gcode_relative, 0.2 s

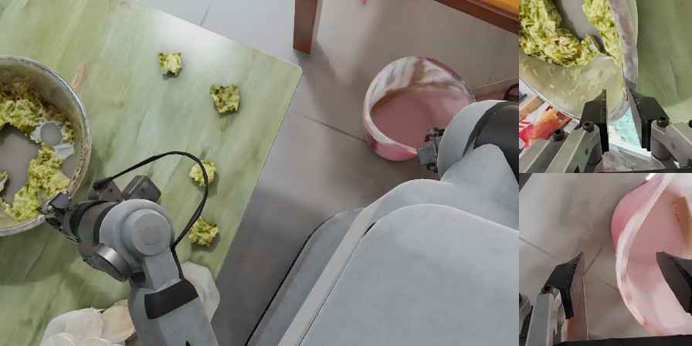R -33 -440 267, 16 -3 -99, 71 -69 13, 63. L 500 105 647, 66 23 -72, -75 29 -59, 18. Camera 141 11 1707, 9 -14 -99, -85 -53 0

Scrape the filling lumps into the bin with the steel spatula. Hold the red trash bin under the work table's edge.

T1 G91 G1 X3.3 Y-1.7 Z-19.8 A-0.1 B0.0 C0.1 S61.8
T2 G91 G1 X6.3 Y-2.0 Z-4.5 A0.6 B1.2 C0.2 S10.7
